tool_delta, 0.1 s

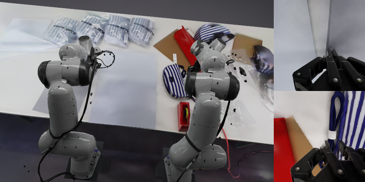R 443 1050 707, -30 95 -8, -92 -31 -25, 32. L -320 1103 779, 0 100 0, -98 0 22, 8. Camera 1126, 2 88 47, 100 -2 0

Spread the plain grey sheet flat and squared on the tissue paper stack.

R500500500500500500500 L500505472500500500492
